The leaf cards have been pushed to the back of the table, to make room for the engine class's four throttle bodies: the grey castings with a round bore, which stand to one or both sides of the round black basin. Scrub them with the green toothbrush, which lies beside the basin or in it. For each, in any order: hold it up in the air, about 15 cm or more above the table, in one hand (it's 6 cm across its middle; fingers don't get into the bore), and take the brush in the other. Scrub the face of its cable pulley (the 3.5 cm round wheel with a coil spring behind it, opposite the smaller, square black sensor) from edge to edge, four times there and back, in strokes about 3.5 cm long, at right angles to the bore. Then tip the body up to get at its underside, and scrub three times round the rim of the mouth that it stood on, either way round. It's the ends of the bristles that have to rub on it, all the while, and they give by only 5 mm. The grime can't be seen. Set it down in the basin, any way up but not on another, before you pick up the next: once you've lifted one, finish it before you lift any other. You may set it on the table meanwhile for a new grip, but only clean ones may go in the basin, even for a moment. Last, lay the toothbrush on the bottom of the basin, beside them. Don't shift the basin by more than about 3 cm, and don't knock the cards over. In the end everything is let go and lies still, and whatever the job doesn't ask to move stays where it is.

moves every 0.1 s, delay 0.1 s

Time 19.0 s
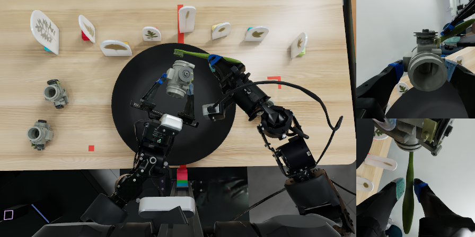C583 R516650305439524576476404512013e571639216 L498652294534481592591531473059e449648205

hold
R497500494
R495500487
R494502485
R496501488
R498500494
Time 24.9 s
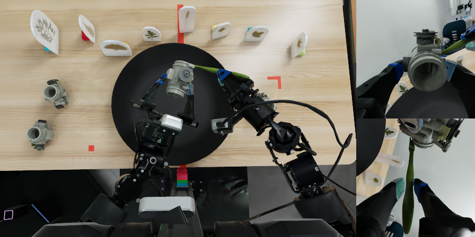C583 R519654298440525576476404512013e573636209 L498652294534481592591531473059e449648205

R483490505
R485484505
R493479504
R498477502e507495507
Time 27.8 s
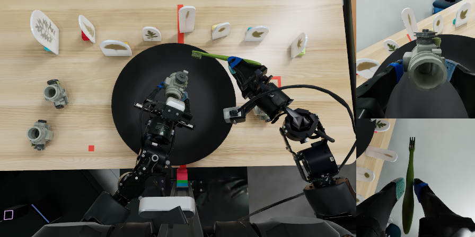C583 R526647303436521574477403508013e577633213 L495679295524540588590525465059e451648207

R511496503506497499490 L499506510477495503490
R511495502507496499490 L500504510476495503490
R511497499507495500490 L501501510476495502490
R513497498507495500490 L501501511475494503490
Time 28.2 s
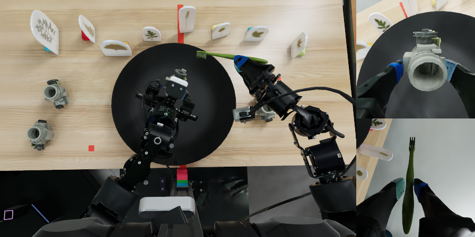C583 R530646303431515571476403497013e578632213 L495683297515571569592514465059e457649218

R514497496507495499490 L501504509473494503490e512493549
R514497495508495499490 L502505508472494503490e509487553
R514499493508494499490 L499513508474495505490
R515499492508493499490 L501522505475495504490
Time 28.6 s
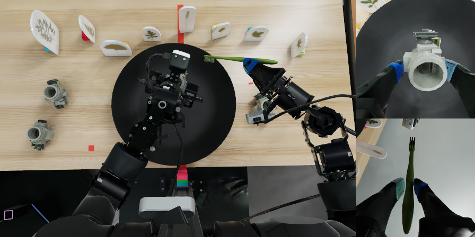C583 R534644300424508565476404483013e580630213 L496685301508592539595504469059e462646234

R513499494507495499490 L499533499483496503490
R511499496505497499490 L497538498491498502490e500493513
R507498498504498500490 L497534495495500501490e494496509
R506498500503499500490 L493526498498500503490
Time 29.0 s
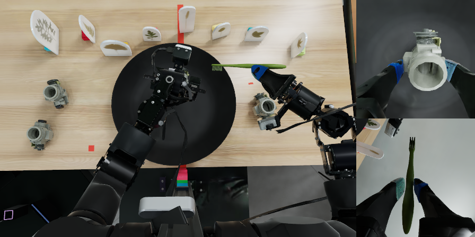C583 R538645298420504560477406475013e581630214 L497698300507597524596500472059e466643242

R504498500 L494518500
R503497501502499500490 L496514498
R502497501e495506500 L500507498498501500515
R501497502e495506500 L501503499498501500515e497498505
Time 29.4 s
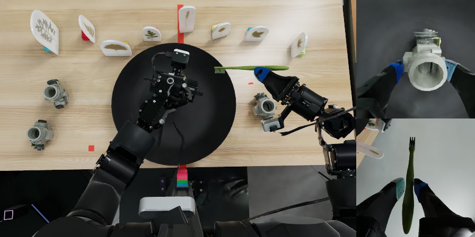C583 R540645297419504558476407473013e580630214 L496702302505596526596502473060e465642243

R501497503 L499503497498500500512e496498504
R500498502 L495505495497500502500
R500498502 L494506494497500501500
L495505494497500501500
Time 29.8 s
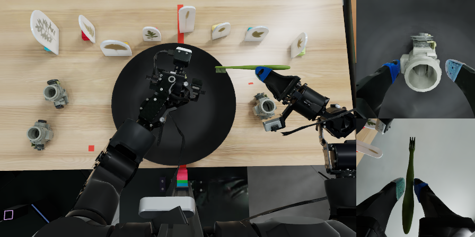C583 R540644297419503558477407472013e580631214 L497702302507596527596501473072e465641244

L496504495
L497503496
L498502497
L498502498
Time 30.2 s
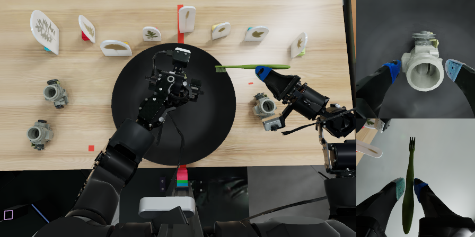C583 R540644297419503558477407472013e580631214 L496702302506597525596501473072e465641244

hold
hold
L500488499
L500475499
L500461504
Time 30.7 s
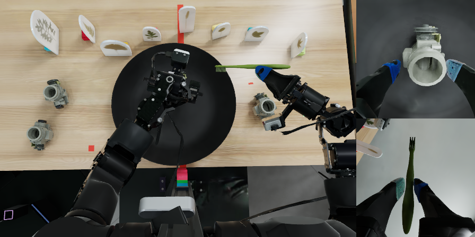C583 R540644297419503559477407472013e580631214 L495699300506597522596501473072e462641244

L498455505503501498500
L477460508505499495500e464495504
L458466510506496493500e451495498
L438480508505493498500
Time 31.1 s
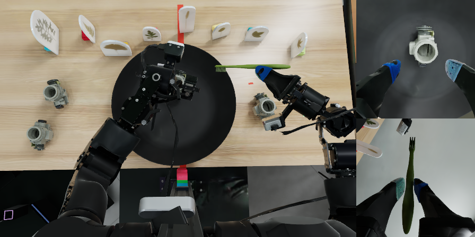C583 R540644297419503559477407472013e580631214 L486685301510596525597497475072e452641243

L440488503504491498500
L440497498502490499500
L437500499502488500500
L437502500502488501500
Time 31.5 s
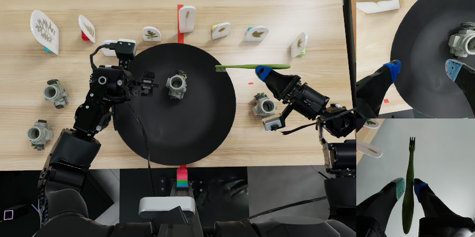C583 R540644297419503559477407472013e580631214 L461683300507595529599496489072e436639236

L437504499502488501500e471488483
L437506498501488501500e474487485
L433507496501487503500
L435507496501487502500
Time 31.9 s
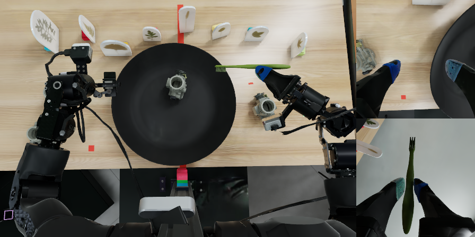C583 R540644297419503559477407472013e580631214 L436684299501595532600497505072e426635230

L435508496501487502500
L437507496501487502500
L441507495501487502500
L456505497501490501500
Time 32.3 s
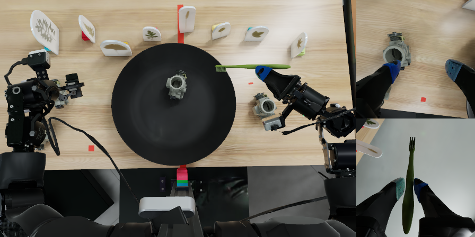C583 R540644297419503559477407472013e580631214 L411688296493594532598500522072e422632227

L468502498501493501500
L485498503502497500500
L494497504
L500497505
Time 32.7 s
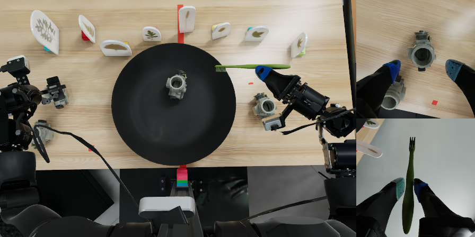C583 R540644297419503559477407472013e580631214 L403689294490595531596501527072e421631227

L500497504
L500497504
L500497504
L500498503
L500499502
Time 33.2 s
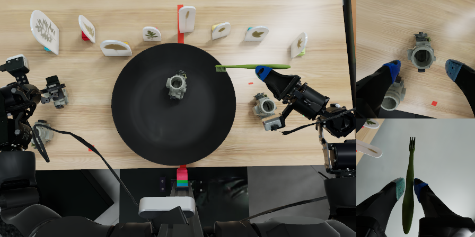C583 R540644297419503559477407472013e580631214 L403689295490594532596500528072e421630227

hold
hold
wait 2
L500510501500498500500
L499520502500496501500
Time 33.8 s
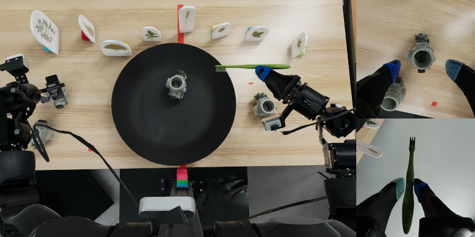C583 R540644297419503559477407472013e580631214 L402689296490594533596500529072e422631228

L501526499
L502527498
L500523498
L501519498
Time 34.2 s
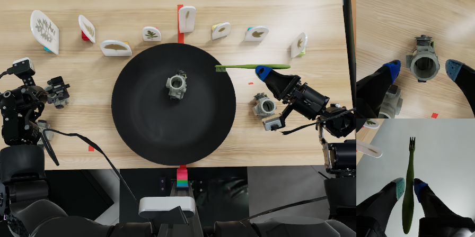C583 R540644297419503559477407472013e580631214 L403699296489594533595500532072e425633231

L500513498
L501511499
L500506499500500500460
L501503499499500500460
